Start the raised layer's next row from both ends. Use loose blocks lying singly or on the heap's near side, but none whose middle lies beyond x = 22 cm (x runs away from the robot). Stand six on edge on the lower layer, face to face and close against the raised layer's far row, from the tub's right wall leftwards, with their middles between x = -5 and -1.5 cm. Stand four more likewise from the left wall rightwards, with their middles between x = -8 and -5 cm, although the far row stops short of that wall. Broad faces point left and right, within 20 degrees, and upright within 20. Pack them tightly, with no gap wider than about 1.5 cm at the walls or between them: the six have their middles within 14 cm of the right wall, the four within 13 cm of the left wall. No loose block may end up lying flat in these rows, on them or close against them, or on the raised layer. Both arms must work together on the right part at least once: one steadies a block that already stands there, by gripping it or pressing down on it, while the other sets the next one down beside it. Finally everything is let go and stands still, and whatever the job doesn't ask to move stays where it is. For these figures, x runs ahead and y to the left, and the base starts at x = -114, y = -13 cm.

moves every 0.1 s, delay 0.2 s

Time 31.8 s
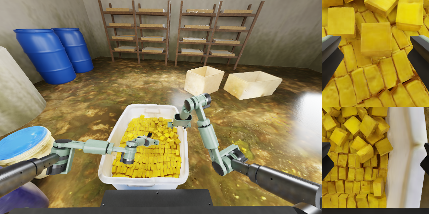C538 R532652382500591541600499501077e569628307 L487691385527574561592499460062e388618321 E500537

hold
hold
hold
L501504501
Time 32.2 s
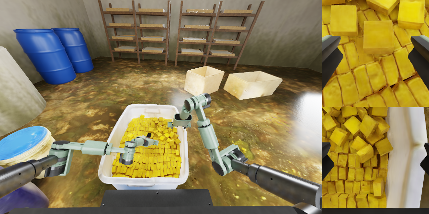C538 R532652382500591541600499501077e569628307 L486691385528574561592499460062e387619320 E500537

L503507502
L505513505500499500495
L506519507500498500495
L506519507500499500495
L505516507500500500494
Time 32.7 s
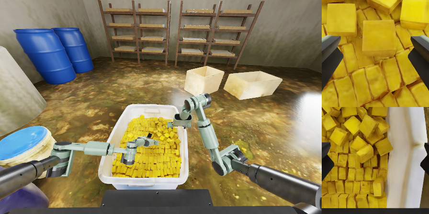C538 R532652382500591541600499501077e569628307 L487696387526574562592499462059e390620319 E500537

L503511505
L502506503
L501503502500500500492
L500501501500500500495
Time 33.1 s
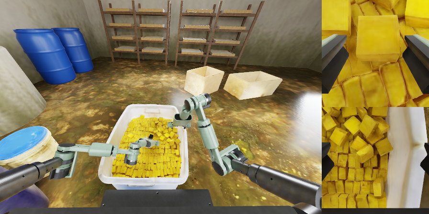C538 R532652382500591541600499501077e569628307 L489701390526574562592499462052e393621318 E500537

L500500500500500500492
L500500500500500500492
L500501500500500500495
L500500500500500500492
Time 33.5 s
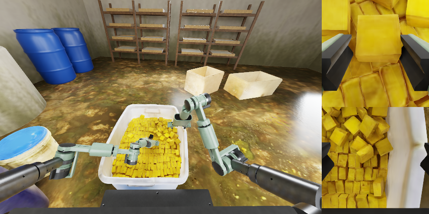C538 R532652382500591541600499501077e569628307 L489701390526574562592499462042e393621318 E500537

L500500500500500500492
L500501500500500500495
L500501500500500500495
L501500500500500500506
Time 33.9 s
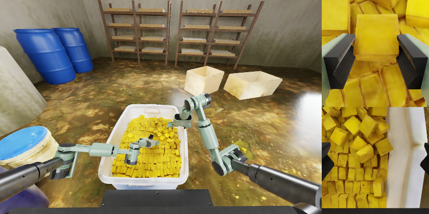C538 R532652382500591541600499501077e569628307 L489701390526574562592499462038e393621318 E500537

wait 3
L500496499
L499491498
L501483496496497495500
L504476494493494491500
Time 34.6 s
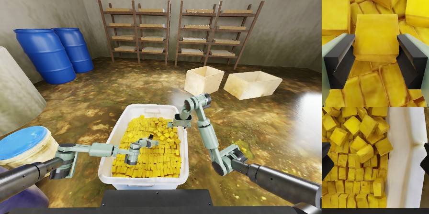C538 R532652382500591541600499501077e569628307 L489700389526574562592499462038e393621318 E500537

L511475491487488483500
L517478488480483477500
L520482486475480474500
L522485485472478473500e502514487
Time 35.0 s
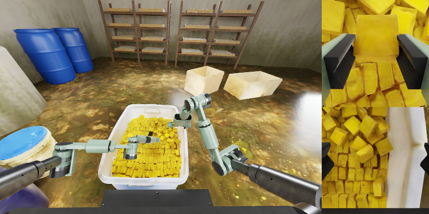C538 R532652382500591541600499501077e569628307 L493690386535578552594471480038e390621318 E500537

L524488484470477475500e509514487
L524491483468476476500
L524493484466477479500
L523495484465477481500
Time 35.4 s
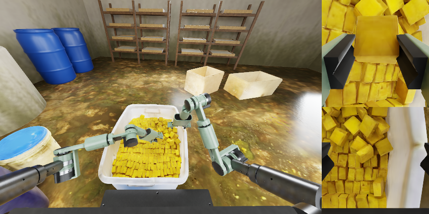C538 R532652382500591541600499501077e569628307 L503684379551579533574440531038e392624315 E500537

L524496484464477484500
L524499484463478486500
L525501484461479489500
L524504484460480491500
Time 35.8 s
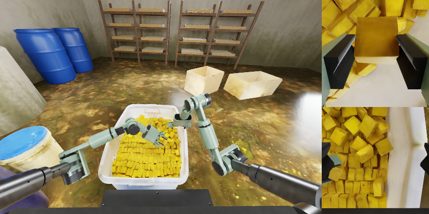C538 R532652382500591541600499501077e569628307 L513684372565576507536462585038e402625314 E500537

L524506485463482494500
L522510486466484496500
L520515487477489497500
L516520489487494498500
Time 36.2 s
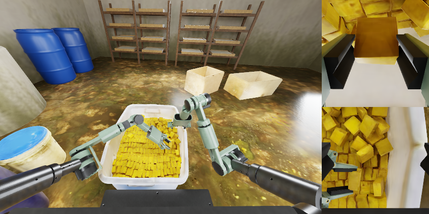C538 R532652382500591541600499501077e569628307 L521687367572568488511505599038e412622316 E500537

L514521490494498499500
L513518492
L512513494
L511509496
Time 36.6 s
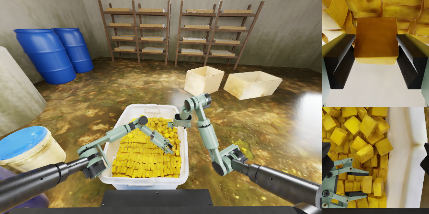C538 R532652382500591541600499501077e569628307 L527695363574566484507517598038e420620316 E500537

L510504498
L509501499e505493505
L506501499e502494505
L503501500
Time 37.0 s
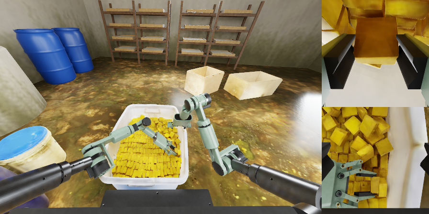C538 R532652382500591541600499501077e569628307 L531696362574565484506517598038e425618317 E500537

L502500501500500501514
L501500503500500501512
L500500502500500500510
hold
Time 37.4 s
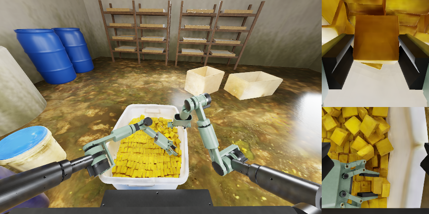C538 R532652382500591541600499501077e569628307 L532698362573566484506517598047e426616318 E500537

hold
hold
hold
L500497500
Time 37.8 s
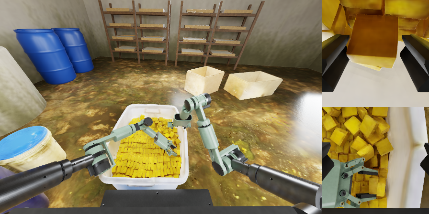C538 R532652382500591541600499501077e569628307 L532698362573566484506517598049e426616318 E500537

L500493501
L500486502
L499481504502501500500
L496482506510507499500
